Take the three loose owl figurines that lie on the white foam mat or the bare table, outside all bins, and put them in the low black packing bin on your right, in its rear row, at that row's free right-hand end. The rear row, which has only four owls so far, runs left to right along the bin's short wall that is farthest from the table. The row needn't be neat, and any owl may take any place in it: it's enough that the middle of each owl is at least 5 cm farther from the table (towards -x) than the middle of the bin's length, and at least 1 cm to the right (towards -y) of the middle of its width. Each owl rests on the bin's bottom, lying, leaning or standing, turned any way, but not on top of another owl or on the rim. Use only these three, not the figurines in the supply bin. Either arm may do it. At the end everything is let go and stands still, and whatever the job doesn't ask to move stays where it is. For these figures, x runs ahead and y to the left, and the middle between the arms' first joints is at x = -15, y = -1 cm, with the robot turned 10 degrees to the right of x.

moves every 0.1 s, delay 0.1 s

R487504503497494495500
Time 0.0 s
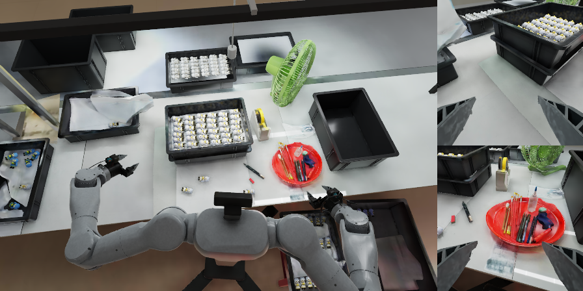C562 R608785343474558577595499532079e602716228 L389785382546558568583499444079e389723271

R473507505494487491500
R456509511491479486493
R448512514488475483493
R441512516488472482491
R440513516488471482495
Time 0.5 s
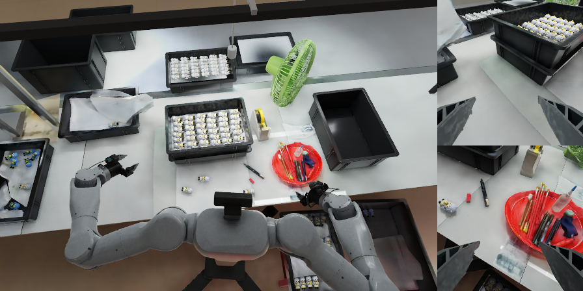C562 R590791347470578555577486563070e612713242 L389785382546558568583499444079e389723271

R438513514488471482493
R437512512488471482495
R433512507488470482492
R431512504488470482495
R429512499488470482493
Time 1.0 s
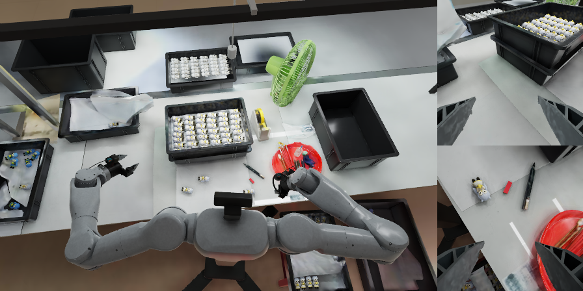C562 R561798352481596520535487593060e622711285 L389785382546558568583499444079e389723271

R429513497488470482495
R439517498490474485494
R453521502493479487500
R471525504497488492500
R482527504499495497500
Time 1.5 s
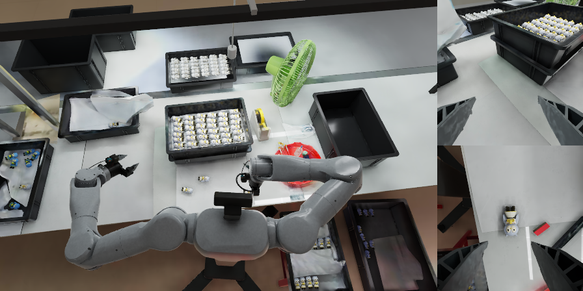C562 R536807353500600501498499600052e606707330 L389785382546558568583499444079e389723271

R492518499e486503512
R496506498e492496506
hold
hold
hold
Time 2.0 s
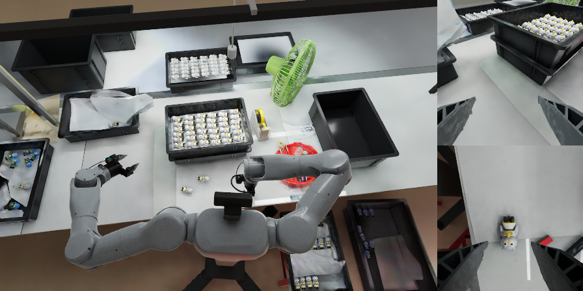C562 R534812352500600500498500600052e600709336 L389785382546558568583499444079e389723271

hold
R503514498
R506528496
R505532493
R502528495e488505508
R500522497e486499510
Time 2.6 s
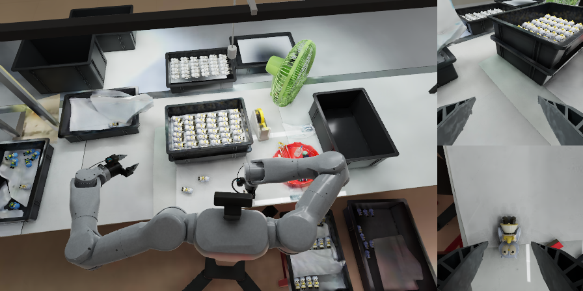C562 R535823351499600500498500600052e599712337 L389785382546558568583499444079e389723271

R502517500
R500509501501499500460
R500504499500499500460
R500501499500500500460
R500500499500500500472
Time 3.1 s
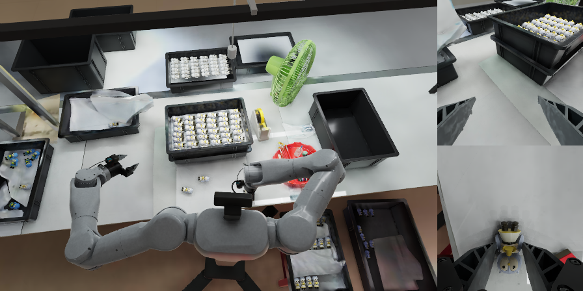C562 R536827352500600501497499600028e596712339 L389785382546558568583499444079e389723271

R500500499500500500472
R500500499500500500472
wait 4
R500484499
R501468499
R512459499500505501490
R524458496501509501490e525462477
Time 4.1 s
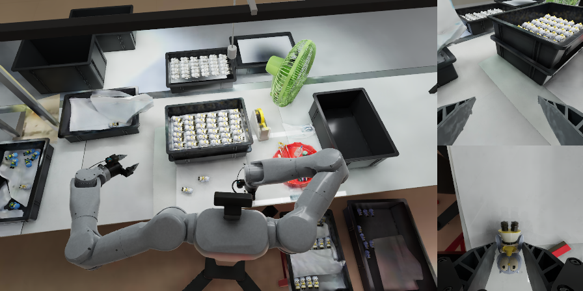C562 R537817350500600500499500600028e601709334 L389785382546558568583499444079e389723271

R538475491501521500490e535476466
R546490490502529500490
R556501483500534500490
R559503479499535501490
R561505477499535501490e536507425
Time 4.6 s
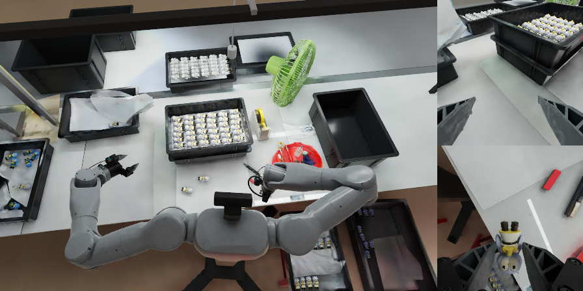C562 R561812342501600500545500590028e617705312 L389785382546558568583499444079e389723271

R560505477500535501490e527511419
R557505478501535501490
R555506475502536501490
R556509471503538501490e490432494
R578516450500547499490e484410507
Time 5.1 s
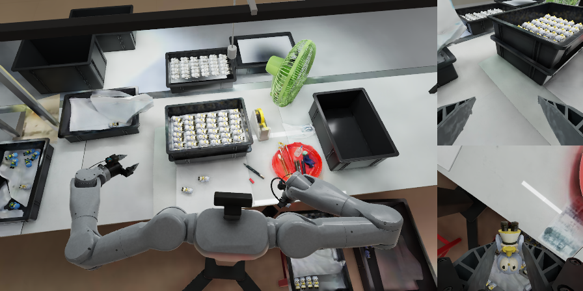C562 R578814335496600503578501563028e626709282 L389785382546558568583499444079e389723271

R599523428495543494490e480395524
R612525418494536488490e479388544
R614527407493528485490e480392563
R612530398492522483490e482403577
R607532391491518483490e486421585
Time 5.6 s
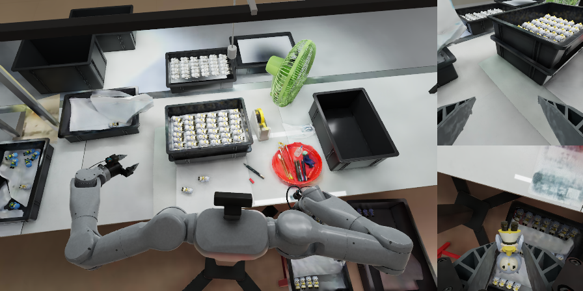C562 R596823318496600502595503532028e625704269 L389785382546558568583499444079e389723271

R601534386491514483490e490442588
R595536382491511484490e494465584
R589538379491509485490e498488575
R583540376491508486490e502510560
R579541374491508487490e504528542
